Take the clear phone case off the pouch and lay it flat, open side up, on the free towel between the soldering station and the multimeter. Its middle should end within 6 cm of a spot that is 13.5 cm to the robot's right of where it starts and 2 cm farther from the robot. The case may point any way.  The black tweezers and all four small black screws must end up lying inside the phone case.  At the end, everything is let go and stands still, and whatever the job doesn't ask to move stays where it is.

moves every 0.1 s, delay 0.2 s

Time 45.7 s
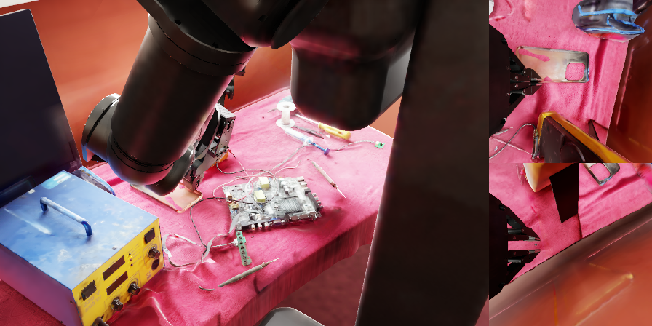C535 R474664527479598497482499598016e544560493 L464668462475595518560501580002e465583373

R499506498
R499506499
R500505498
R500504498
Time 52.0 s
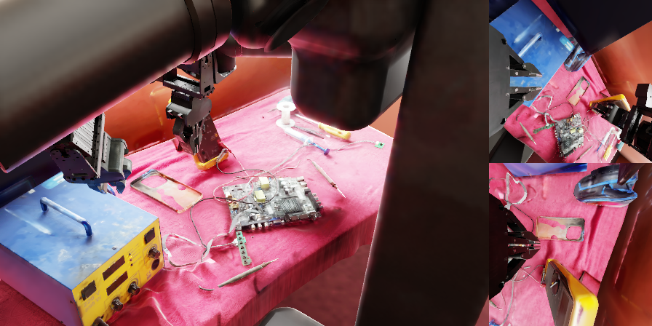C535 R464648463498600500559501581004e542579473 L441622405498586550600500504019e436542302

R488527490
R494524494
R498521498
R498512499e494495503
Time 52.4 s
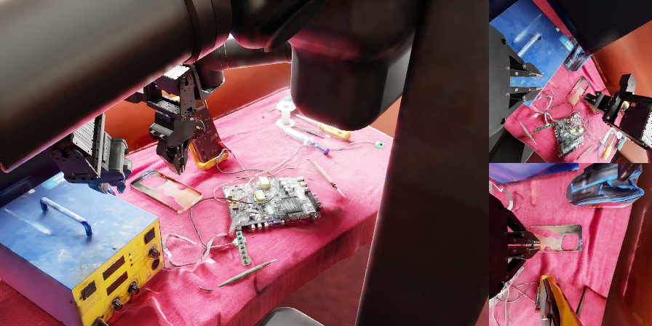C535 R459658459500600500561500579004e534577471 L441622405498586550600500504019e436542302

R498509499e495494504
R499510502
R501511502
R499508499
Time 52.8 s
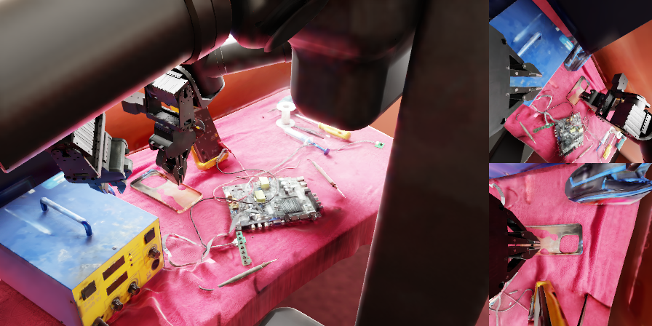C535 R458662459500600499561500579004e532576470 L441622405498586550600500504019e436542302

R498507499
R498506499
R498505499
R498505499
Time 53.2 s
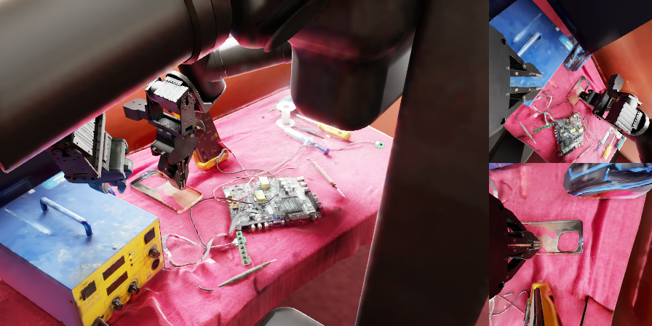C535 R459666459500600500561500579004e531576470 L441622405498586550600500504019e436542302

R498505499e497496503
R499504499e497496504
R500501502
R500500502
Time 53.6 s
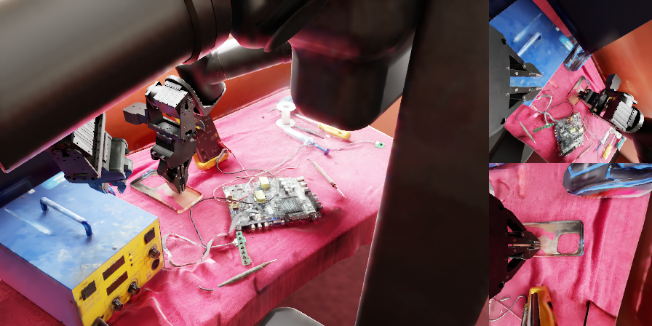C535 R458668459500600499561500579004e530575470 L441622405498586550600500504019e436542302

hold
hold
R500500501501500500514
R500500500501500500514
R500500500500500500510
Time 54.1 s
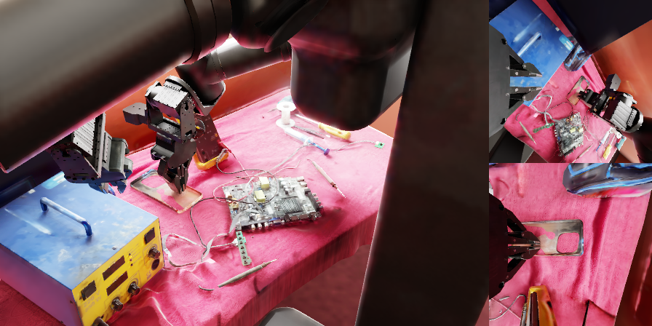C535 R458668459500600500561500579005e530575470 L441622405498586550600500504019e436542302

hold
hold
hold
hold
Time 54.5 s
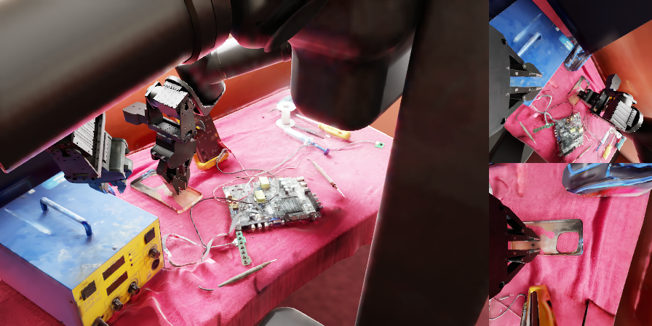C535 R458668459500600500562500579015e530575471 L441622405498586550600500504019e436542302

R500486500
R500472500
R500466501
R502466501
R508469505
R514472509
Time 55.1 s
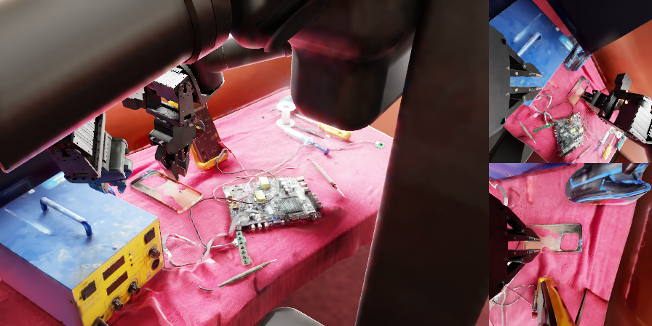C535 R459657460501600501561499579015e534575474 L441622405498586550600500504019e436542302

R522481515500498501500e525491524
R526488518501497501500e526488526
R529495522502497500500
R528498520501497500500
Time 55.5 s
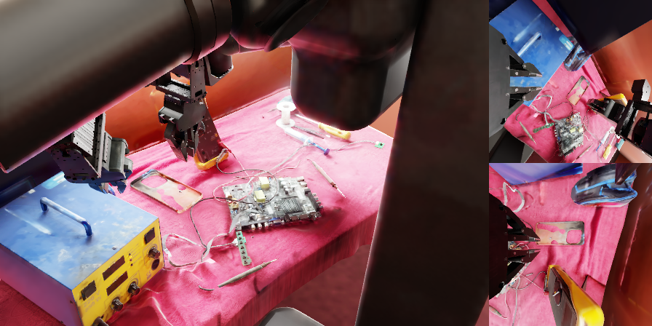C535 R465647464500600500560500580015e542573481 L441622405498586550600500504019e436542302

R529500520
R528500522501498500500
R526500524e522486516
R525500525501498500500e520484516
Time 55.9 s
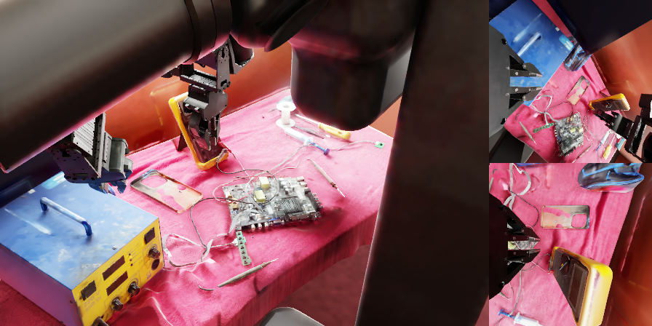C535 R477646473499600502557499582015e553569488 L441622405498586550600500504019e436542302

R523500528501497500500
R521500529501497500500
R518499532501498500500
R516499533501498500500
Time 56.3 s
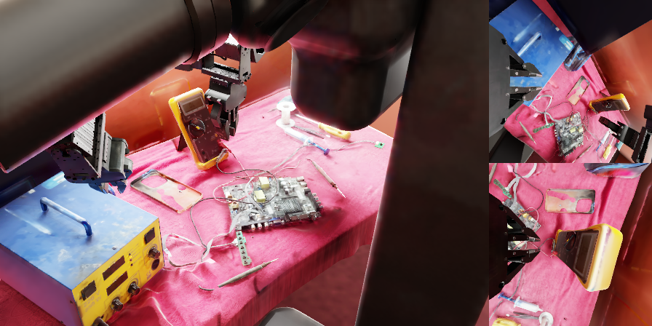C535 R488647484499600502553499585015e561563494 L441622405498586550600500504019e436542302

R514499534502498500500
R513499534502498500500
R512498535501498501500
R511498536501498501500
